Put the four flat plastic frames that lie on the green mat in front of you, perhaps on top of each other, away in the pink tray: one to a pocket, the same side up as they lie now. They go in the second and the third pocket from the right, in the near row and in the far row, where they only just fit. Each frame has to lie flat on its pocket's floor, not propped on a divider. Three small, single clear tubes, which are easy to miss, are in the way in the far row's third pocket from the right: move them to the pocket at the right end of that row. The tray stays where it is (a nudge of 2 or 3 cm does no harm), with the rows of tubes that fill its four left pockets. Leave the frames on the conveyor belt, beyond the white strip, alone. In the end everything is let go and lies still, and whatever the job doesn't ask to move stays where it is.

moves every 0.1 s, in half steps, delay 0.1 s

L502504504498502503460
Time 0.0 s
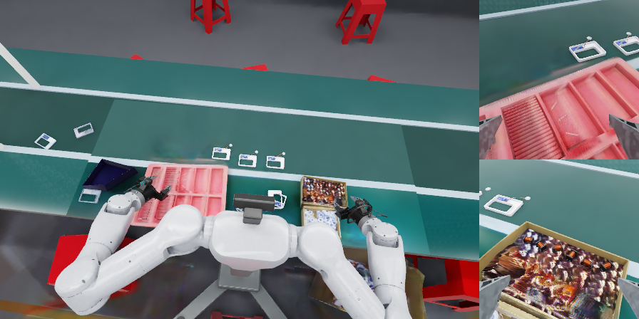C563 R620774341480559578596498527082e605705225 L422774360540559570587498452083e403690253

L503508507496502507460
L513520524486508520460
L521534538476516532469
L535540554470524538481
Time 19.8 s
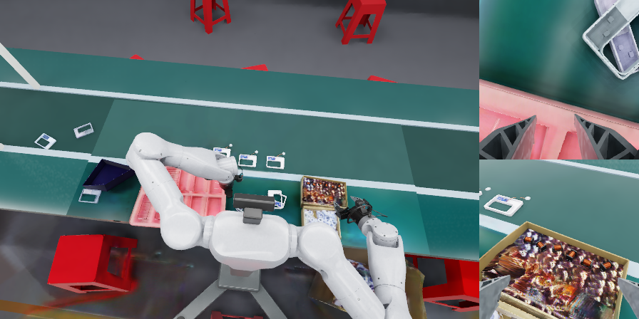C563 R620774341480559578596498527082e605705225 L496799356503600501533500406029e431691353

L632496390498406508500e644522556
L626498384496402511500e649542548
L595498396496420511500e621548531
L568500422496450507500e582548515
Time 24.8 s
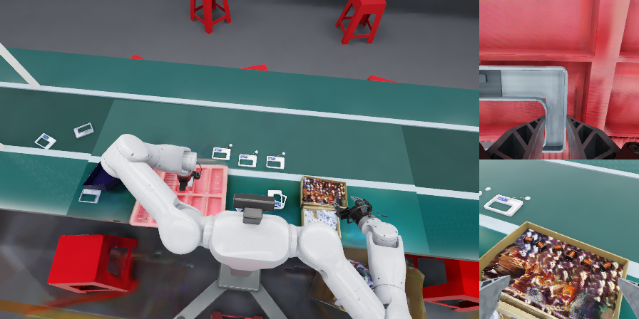C563 R620774341480559578596498527082e605705225 L436806369483599500496499400015e417676340

hold
hold
L497502501
L496504500
L497504498499498502490
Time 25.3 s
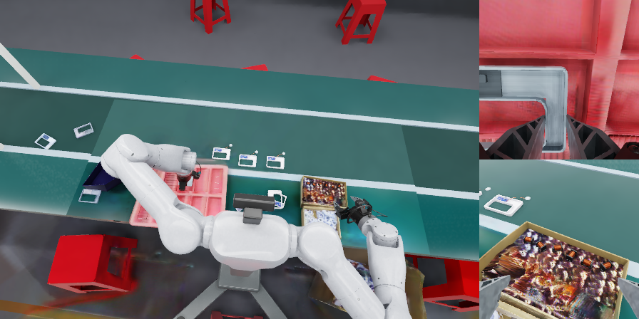C563 R620774341480559578596498527082e605705225 L435806370483599500496499400015e417677340

L498506499
L500508500
L502508501
L502506504
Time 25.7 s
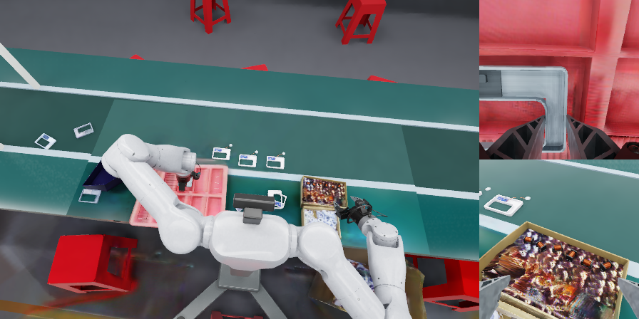C563 R620774341480559578596498527082e605705225 L435807369482598499497498400015e417677341

L502506504
L503508502
L504508500
L505506503
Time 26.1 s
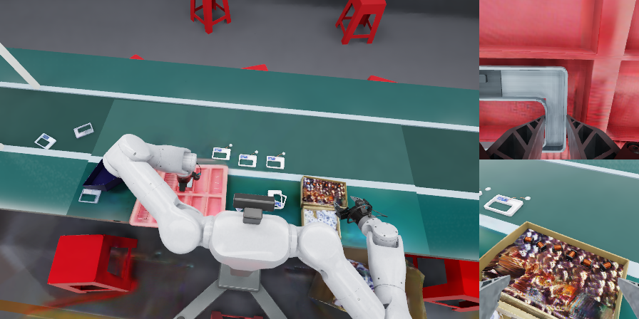C563 R620774341480559578596498527082e605705225 L435809369482598499497498400016e418679342

L505506503
L505504503
L503506502500500496490
L502506504501500491490
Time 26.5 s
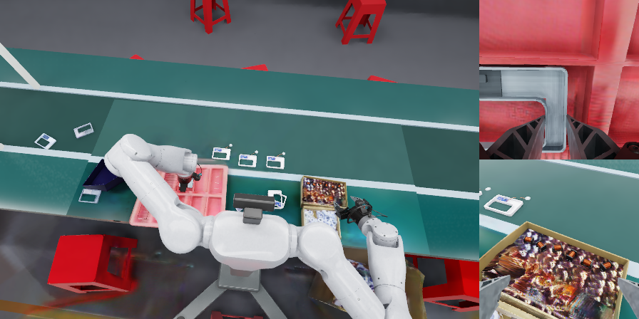C563 R620774341480559578596498527082e605705225 L436810369484599499496499400016e418679342

L500508500501500491490
L498508499501498491490
L497508501499498490490
L496506500499500490490
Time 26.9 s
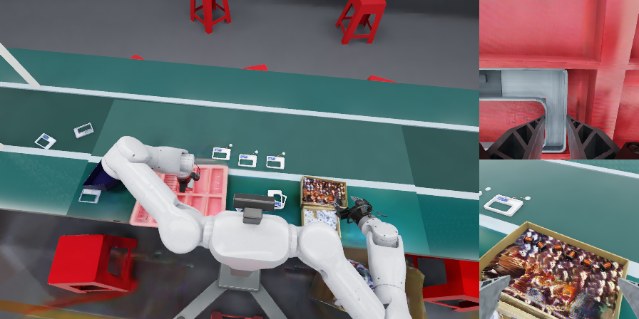C563 R620774341480559578596498527082e605705225 L436811369491600499496499400016e416680340

L496504500500500493490
L497506501498498492490
L497506501499498490490
L496508500500498493490
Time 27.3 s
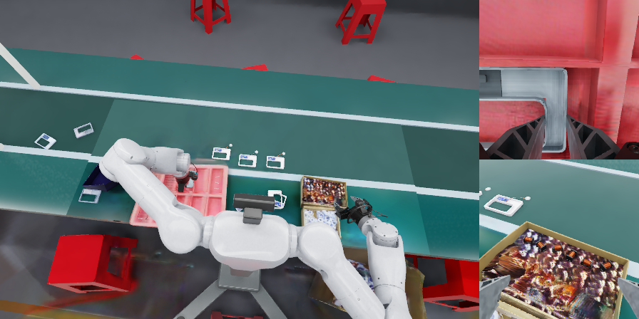C563 R620774341480559578596498527082e605705225 L436813370497600499496499400016e414681339

L497504498
hold
hold
hold
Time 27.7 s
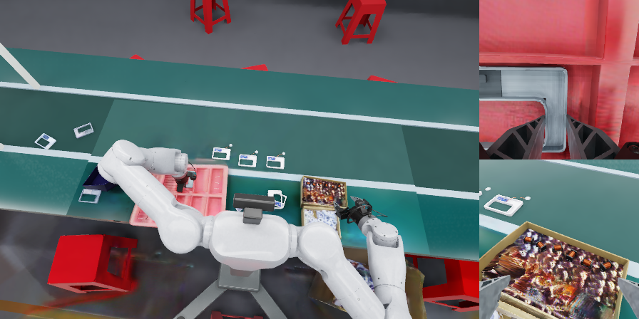C563 R620774341480559578596498527082e605705225 L436813369499600498497498400016e413682338

L498500499500500500514
L498500499500500500513
L500494500500500500510
L500488500
L504470500
